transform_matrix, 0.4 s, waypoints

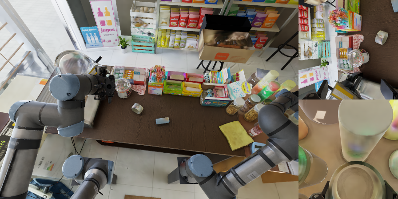R 435 -1085 73, 41 3 -91, 8 -100 0, 82. L 334 140 509, 64 -15 -75, -75 10 -66, 88. Camera -120 -49 1085, 53 -2 -85, -1 -100 1
right matrix: 0.909 0.080 0.410 0.435 0.074 -0.997 0.030 -1.085 0.411 0.003 -0.912 0.073; gripper: 0.082
left matrix: -0.176 -0.747 0.641 0.334 -0.983 0.099 -0.155 0.140 0.052 -0.657 -0.752 0.509; gripper: 0.088

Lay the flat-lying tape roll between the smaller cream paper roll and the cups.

right matrix: 0.910 0.080 0.407 0.435 0.074 -0.997 0.032 -1.084 0.409 0.001 -0.913 0.044; gripper: 0.042
left matrix: -0.174 -0.747 0.642 0.334 -0.983 0.097 -0.153 0.140 0.052 -0.658 -0.751 0.509
